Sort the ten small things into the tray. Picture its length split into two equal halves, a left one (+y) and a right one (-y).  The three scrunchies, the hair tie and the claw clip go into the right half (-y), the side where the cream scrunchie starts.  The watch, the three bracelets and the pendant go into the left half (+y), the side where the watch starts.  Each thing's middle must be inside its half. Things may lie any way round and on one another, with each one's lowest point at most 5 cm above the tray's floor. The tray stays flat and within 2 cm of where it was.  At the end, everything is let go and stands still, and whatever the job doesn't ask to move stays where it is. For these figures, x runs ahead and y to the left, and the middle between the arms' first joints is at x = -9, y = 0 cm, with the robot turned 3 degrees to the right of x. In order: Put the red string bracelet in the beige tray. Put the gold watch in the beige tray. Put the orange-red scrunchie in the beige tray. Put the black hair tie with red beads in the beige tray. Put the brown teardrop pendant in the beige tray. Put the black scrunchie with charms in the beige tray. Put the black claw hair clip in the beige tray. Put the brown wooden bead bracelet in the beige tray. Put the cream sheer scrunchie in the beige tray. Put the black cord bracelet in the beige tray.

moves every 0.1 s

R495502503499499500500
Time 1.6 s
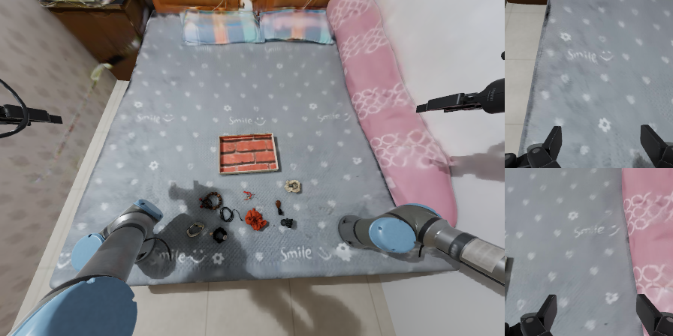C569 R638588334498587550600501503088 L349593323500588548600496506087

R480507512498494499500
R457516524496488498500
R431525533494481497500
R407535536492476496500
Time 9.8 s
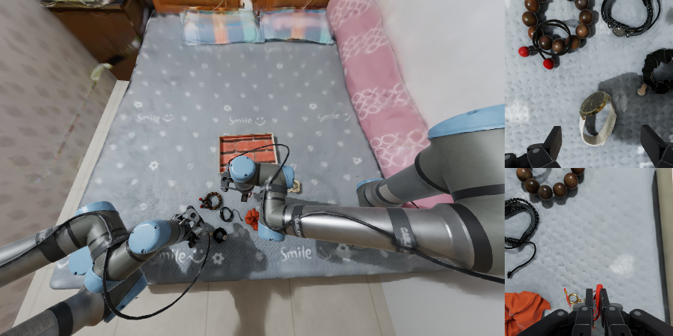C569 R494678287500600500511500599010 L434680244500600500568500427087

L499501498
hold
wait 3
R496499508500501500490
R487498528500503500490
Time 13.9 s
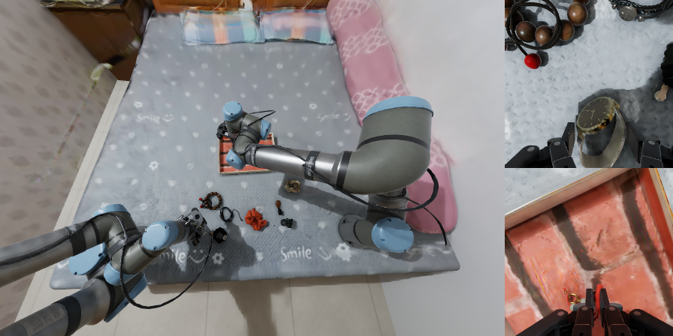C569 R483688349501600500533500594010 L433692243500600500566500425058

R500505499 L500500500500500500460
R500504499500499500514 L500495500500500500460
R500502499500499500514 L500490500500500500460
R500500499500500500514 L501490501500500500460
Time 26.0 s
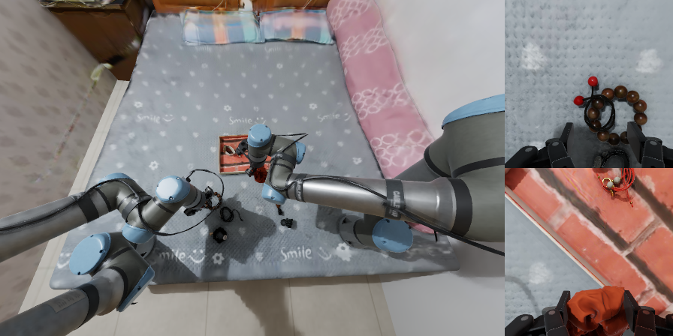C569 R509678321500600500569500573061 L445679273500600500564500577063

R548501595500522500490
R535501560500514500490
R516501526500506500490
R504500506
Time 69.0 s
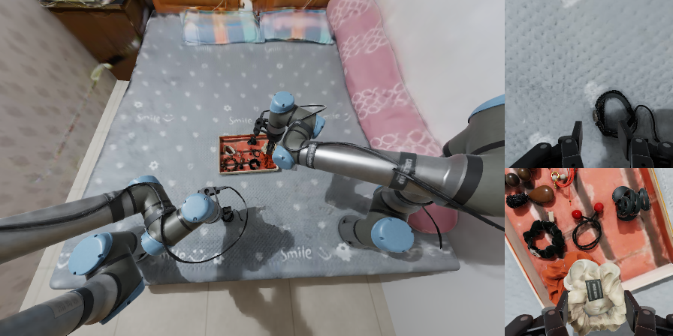C569 R525672347500600500532500595061 L462681260500600500597500524044

R486515563500502500490
R493512540
R498507518
R500502505
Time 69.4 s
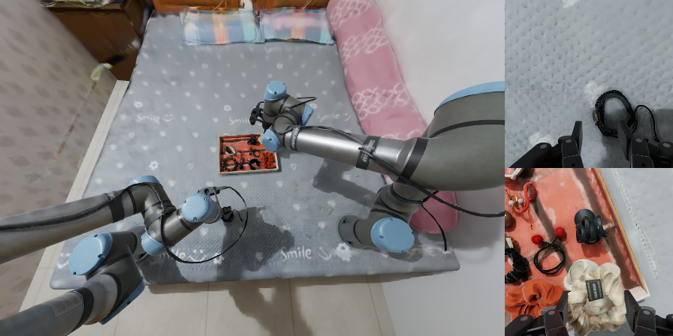C569 R522676361500600500533500594061 L462681260500600500597500524044

hold
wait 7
R500506500 L500506500
R500512500 L500512500500499500500
R500517499 L500518500500498500500
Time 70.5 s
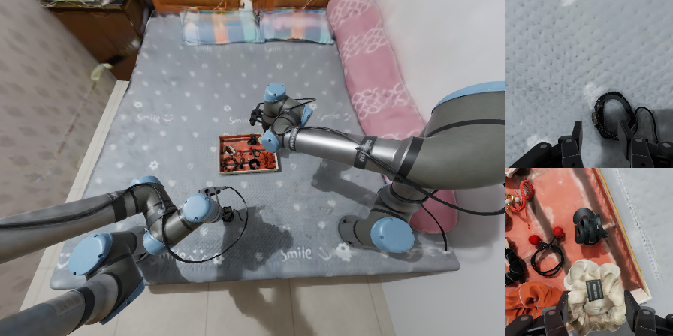C569 R522678361500600500533500594061 L462683260500600500597500525044

R501517499 L500518500
R501517499 L500518499
R500517500 L499518499
R500514500 L499517499
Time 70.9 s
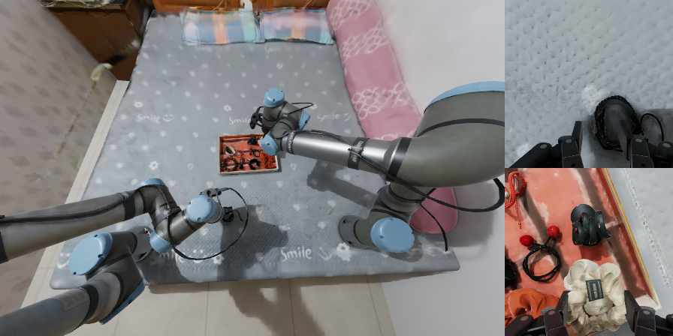C569 R522684361500600500533500594061 L463689260500600500597500526044

R500511500 L499515500
R500508499 L499509500
R500508499 L499505499
R500508499 L499501499500499500460
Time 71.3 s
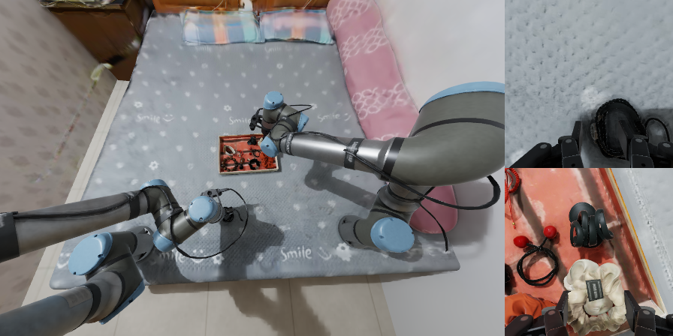C569 R522687361500600500533500594061 L463692260500600500597500526044

R500508499 L499501499500499500460
R500508499 L499501500500499500460
R500508500 L499500500500500500471
R500505500500500500514 L499495500500500500486
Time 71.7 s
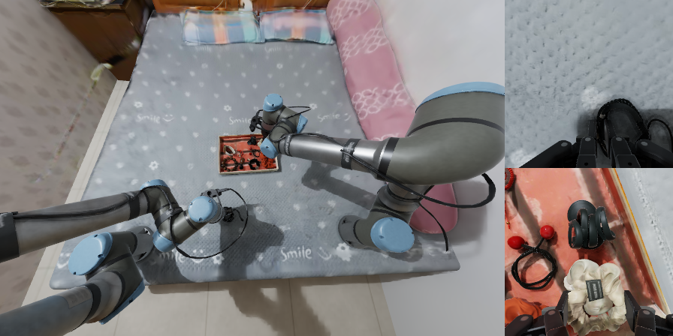C569 R522690361500600500533500594061 L462691260500600500596500527013

R500502499500500500514 L499490500500500500487
R501500499500500500514 L500486500500500500487
R501500499500500500510 L500486500
L500491500
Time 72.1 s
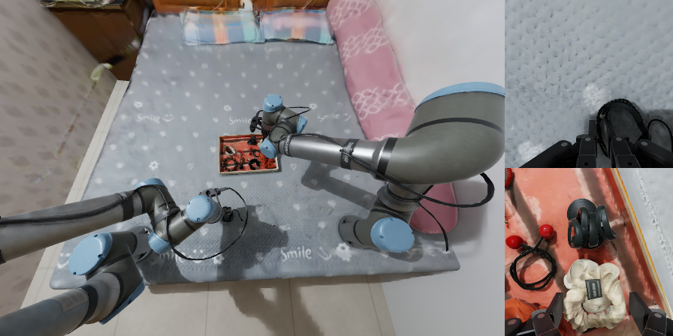C569 R522690361500600500533500594075 L462687260500600500596500527013

R500494500 L500491500
R499488500 L500490500
R500484500 L500486500
R499484500 L500486500
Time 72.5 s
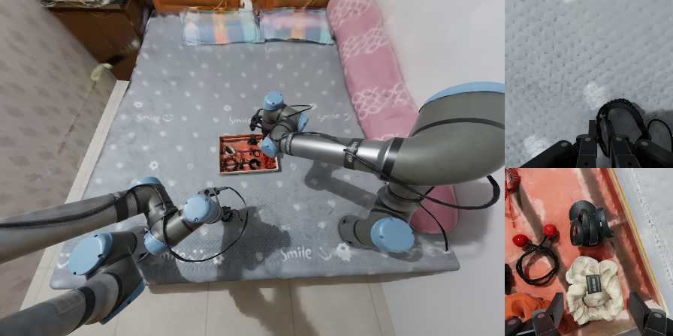C569 R522687361500600500533500594075 L462683260500600500596500527013

R499484500 L500485501
R499485501 L500485500
R499484500500500500513 L500486500
R499484500500500500513 L500486500
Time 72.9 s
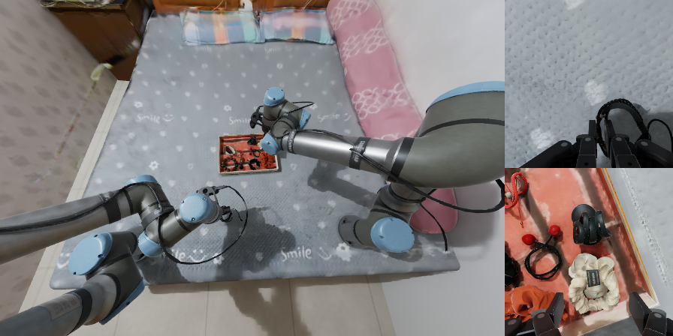C569 R522681361500600500533500594080 L462678260500600500596500527013

R499489500500500500513 L500491500
R499495500 L500496500
hold
hold
R504495498500501500500
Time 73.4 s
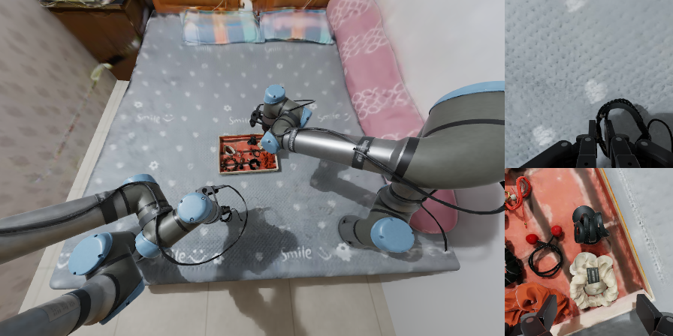C569 R522679361500600500533500594087 L462676260500600500596500527013

R516484493500503500500
R535469485500505500500
R554457477500507500500
R567451468500508500500
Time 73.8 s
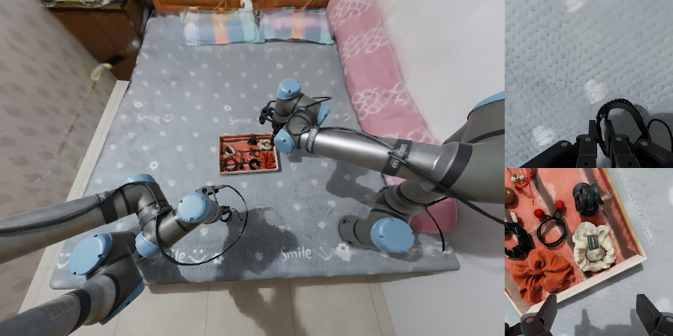C569 R536668355500600500539500592087 L462676260500600500596500527013

R576451461500509500500
R580456455500510500500
R580465453500510500500
R575475453500510500500
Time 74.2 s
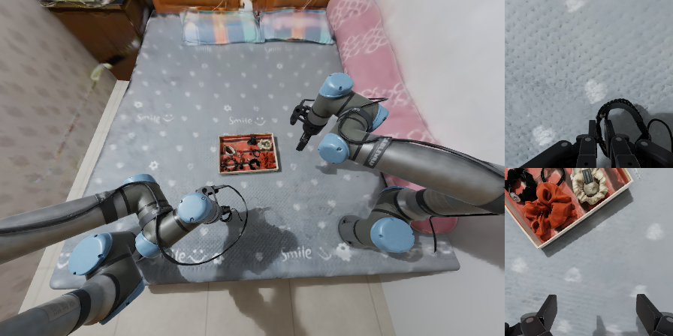C569 R564652339500600500550500587087 L462676260500600500596500527013

R565484458500508500500
R550491466500507500500
R531496478500504500500
R514499490
